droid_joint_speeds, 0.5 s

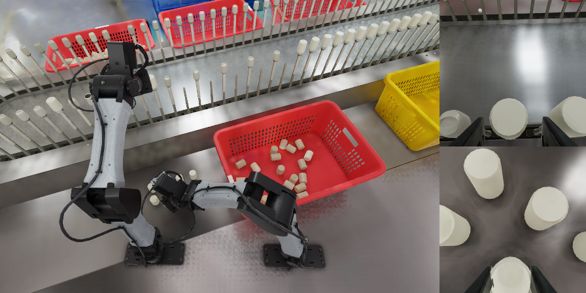R joints 69 113 70 -13 9 12, 199 201 36, 35 46 -81, 81 -59 2, 27. L joints 1 96 116 -59 -14 -11, 442 281 366, 75 25 -61, 31 -95 0, 43. Camera -116 -4 874, 54 3 -84, 2 -100 -2

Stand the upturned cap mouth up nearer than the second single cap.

[0.00, 0.00, 0.00, 0.00, 0.00, 0.00, 0.76, 0.01, 0.00, -0.04, 0.06, 0.02, 0.00, 0.56]
